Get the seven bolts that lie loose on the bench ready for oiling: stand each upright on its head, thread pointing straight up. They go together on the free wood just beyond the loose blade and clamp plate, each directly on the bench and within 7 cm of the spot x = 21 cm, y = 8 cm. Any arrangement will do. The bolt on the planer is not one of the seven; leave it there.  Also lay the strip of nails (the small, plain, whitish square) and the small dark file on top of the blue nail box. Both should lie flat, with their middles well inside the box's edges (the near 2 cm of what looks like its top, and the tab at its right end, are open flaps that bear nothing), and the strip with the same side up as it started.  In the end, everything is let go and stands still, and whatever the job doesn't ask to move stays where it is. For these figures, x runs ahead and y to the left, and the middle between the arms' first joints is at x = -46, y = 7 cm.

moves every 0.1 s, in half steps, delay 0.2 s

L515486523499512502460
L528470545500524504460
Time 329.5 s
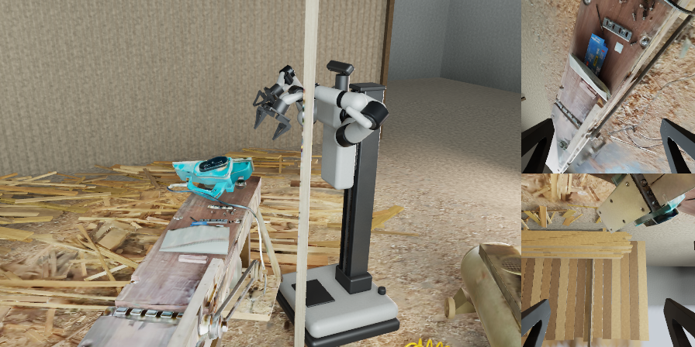C520 R496613786425561474534502406089e566632851 L505616680448583479577556530089e602591650

L532466546500526504467
L540470542501528503488
L547466551503534503500
L551458546504536508500
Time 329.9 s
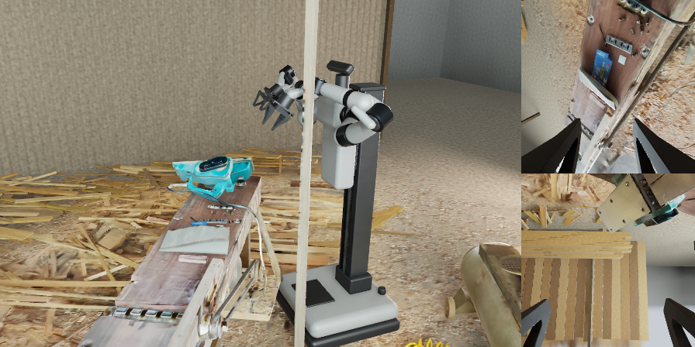C520 R496613786425561474534502406089e566632851 L511609690442581491580559513042e609595650

L552464538504536506500
L534480519503520503500
L536482518503522503500
L550480527505532504500
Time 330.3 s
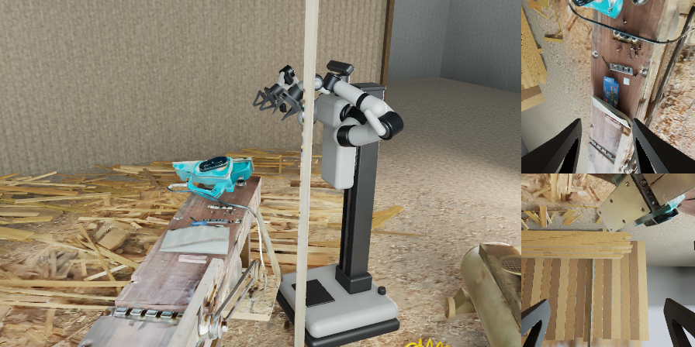C520 R496613786425561474534502406089e566632851 L519602697437578504578563497042e617602651

L560474522507536509500
L560480516507534509500
L562490512507534509500
L559492509508534512500
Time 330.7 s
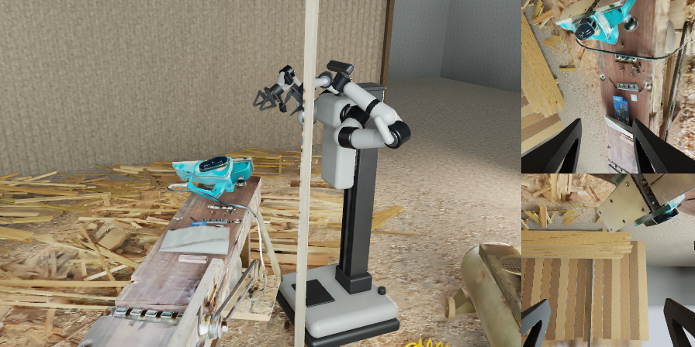C520 R496613786425561474534502406089e566632851 L531598704438574525570567476042e626614654

L553500500510532512500e536578530
L551508493510530512500e531578533
L550516493508528514500
L547520489510528514500
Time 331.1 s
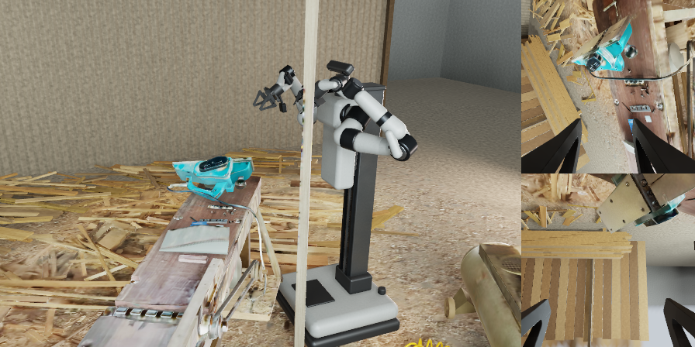C520 R496613786425561474534502406089e566632851 L542598705439566544556575465042e634627660

L540536483515526512500
L540542483515524512500
L537552482515524512500
L534558483515524512500
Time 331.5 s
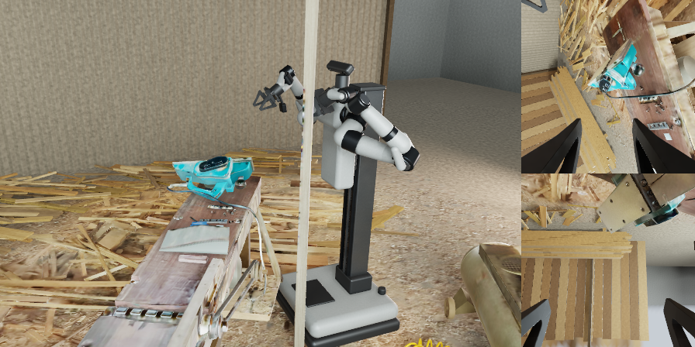C520 R496613786425561474534502406089e566632851 L550604702443554561540584463042e641638669

L528564481515520512500
L523570479512518513500
L514548486506510507500
L510548484507508505500
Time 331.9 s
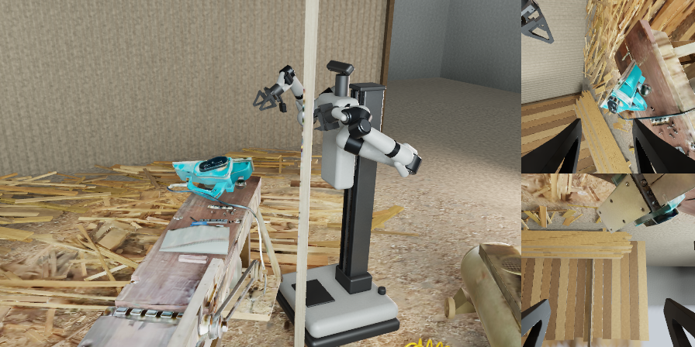C520 R496613786425561474534502406089e566632851 L555616700450542575526590466042e645644675

L513560483510512508500
L508556484511508504500
L508554490509508503500
L509566493511510506500
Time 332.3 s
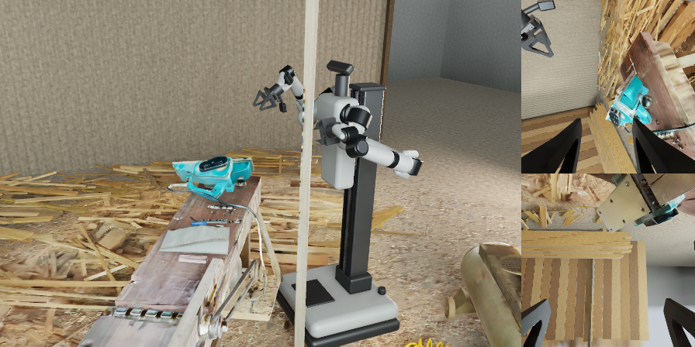C520 R496613786425561474534502406089e566632851 L557624697454535581520594471042e646646677

L507558494510508502500
L504554501509506499500
L504566508511508498500
L504552506511504498500
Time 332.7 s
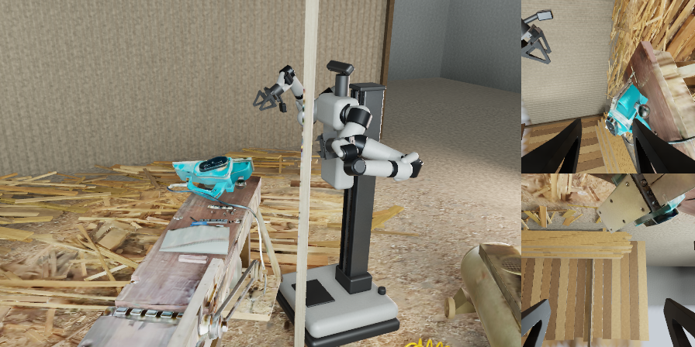C520 R496613786425561474534502406089e566632851 L559637697459527587516596477042e647648678

L501546513511502493500
L501556526514502490500
L501544522512502492500
L494536523510500489500e500510511
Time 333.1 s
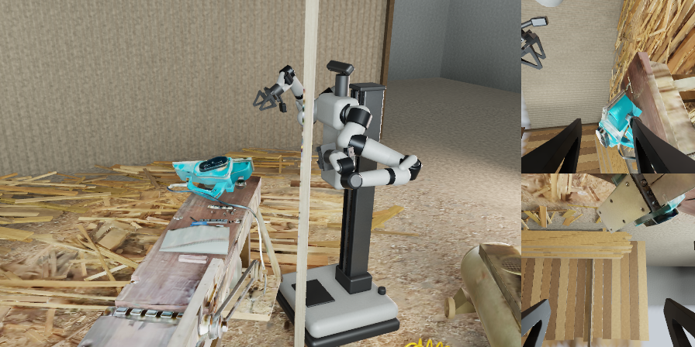C520 R496613786425561474534502406089e566632851 L559648701463521590521597486042e646650679

L488548534513500481500
L490538526512498485500
L484530526510496484500
L475538538513496475500
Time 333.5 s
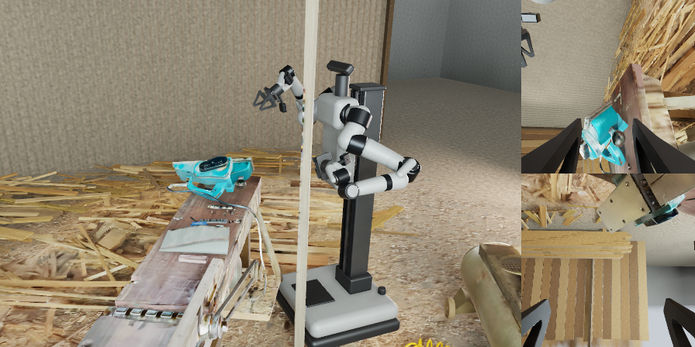C520 R496613786425561474534502406089e566632851 L557656705465518592531595493042e646654682

L484530532511498483500
L479524528511494483500
L467534539513490475500
L475526533511494481500
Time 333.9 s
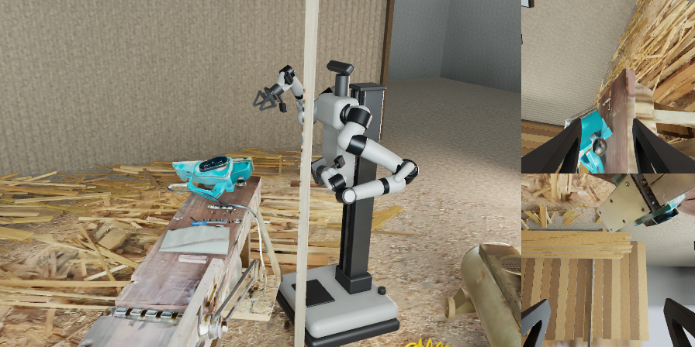C520 R496613786425561474534502406089e566632851 L552663712465517592546589502042e646657687

L472522530509492482500e497516525
L461530537509488476500
L469526533509490480500
L464524527509488482500
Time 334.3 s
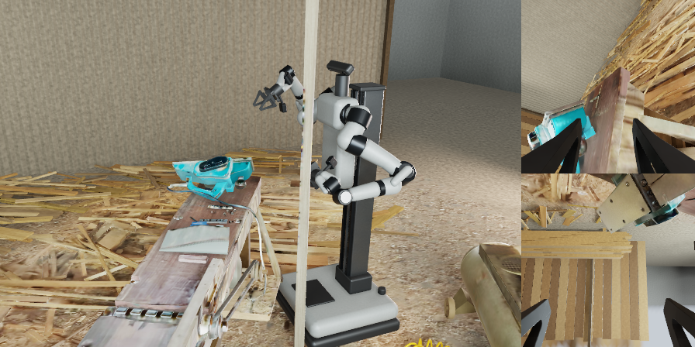C520 R496613786425561474534502406089e566632851 L546670719462516591560580511042e645661692

L454530532509484476500
L462522527509486482500
L458520521506484485500
L447530523506482479500
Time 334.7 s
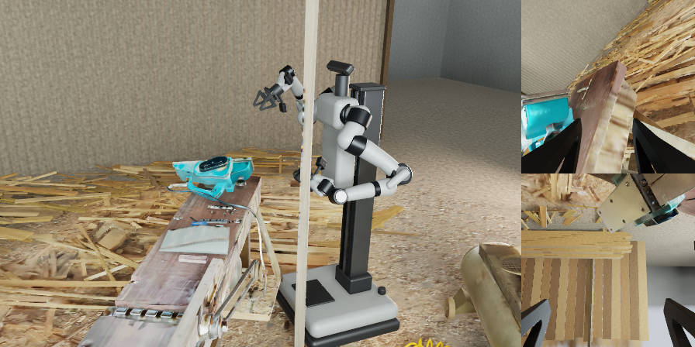C520 R496613786425561474534502406089e566632851 L540675724457517589568570520042e643665698

L457520518506484483500
L452516510505482487500
L439522510504480482500e479514505
L447518506504484484500e481510495
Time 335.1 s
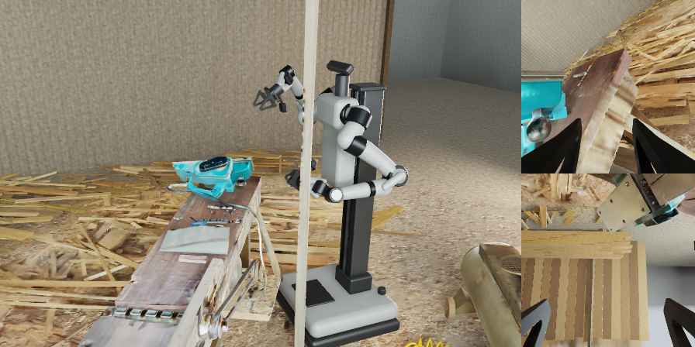C520 R496613786425561474534502406089e566632851 L531681728450520584574560530042e641668703

L444516494499482487500
L436520494500478483500
L443512494500480487500
L440508484500478487500e471510487
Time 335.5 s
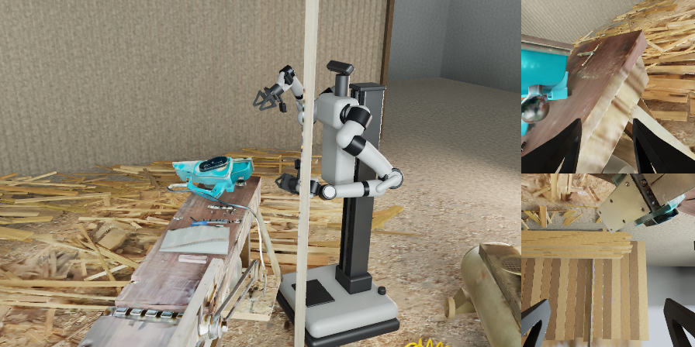C520 R496613786425561474534502406089e566632851 L519686729442526577577549541042e636670703

L434512478499474485500e466510481
L445510482498480489500
L446506478500480489500
L436504470501474485500
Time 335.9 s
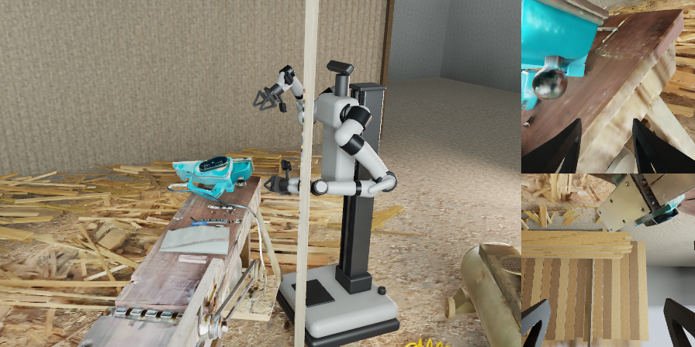C520 R496613786425561474534502406089e566632851 L506688725433533567574541554042e629673704

L445502471500476487500
L448500468500478489500e461508490
L442504460500474487500e454508487
L448502462498478489500
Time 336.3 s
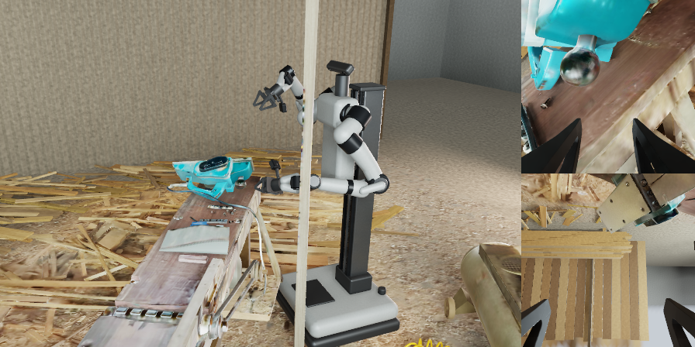C520 R496613786425561474534502406089e566632851 L495689719426539555567534566042e621675704

L451496461500478489500
L450498452502474488500
L453496455502476490500
L455492454502478488500
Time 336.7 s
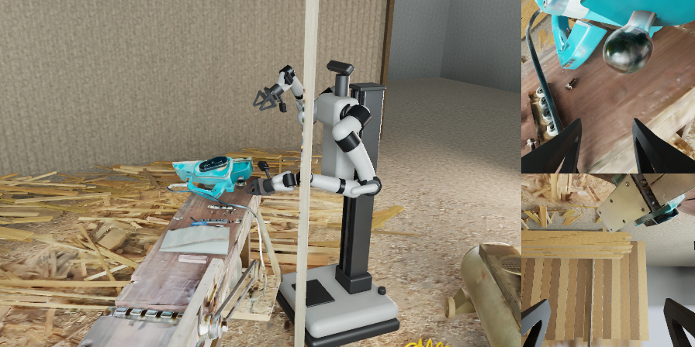C520 R496613786425561474534502406089e566632851 L485689710422546543558528576042e612677703

L454494447503476486500
L455492447502478490500
L460490447503478491500e449496483
L463492444504478489500e449492481
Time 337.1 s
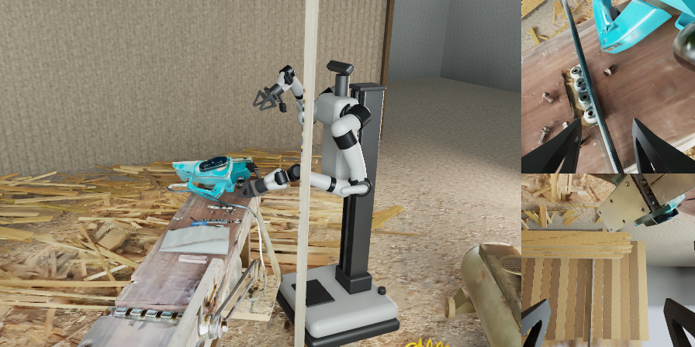C520 R496613786425561474534502406089e566632851 L477689700421553531548522585042e602677702

L465490451503480491500
L476492466502486494500
L483496470502490494500
L486498467502488494500
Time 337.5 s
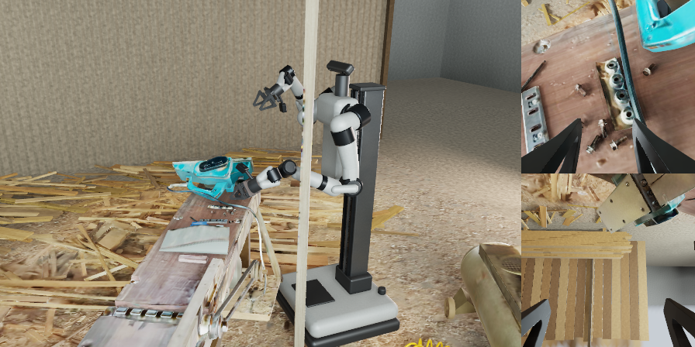C520 R496613786425561474534502406089e566632851 L471687692421557524540517590042e594676700

L486496469502488494500
L487496478501492496500
L491498479501492496500
L494500481501492496500
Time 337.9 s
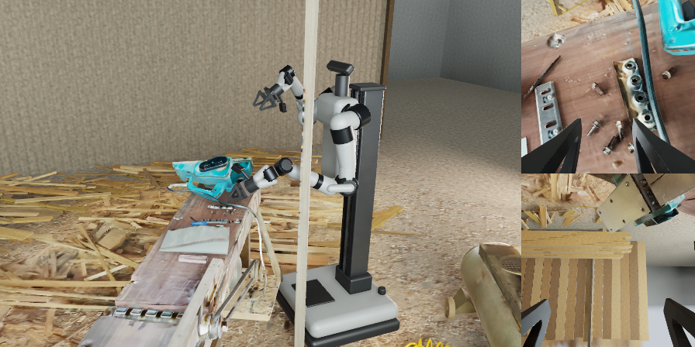C520 R496613786425561474534502406089e566632851 L469687688422559521535515592042e590675699

L494500483501494496500
L492500480500494496500
L492498480501494496500
L496498488
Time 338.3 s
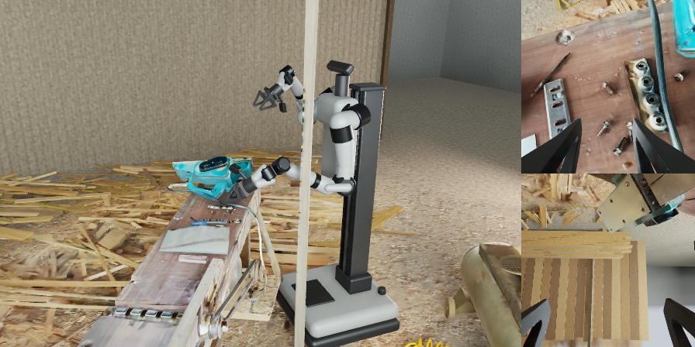C520 R496613786425561474534502406089e566632851 L467686685422560518532513594042e587674699

L500502494
L501504498
L501504498
L501504498
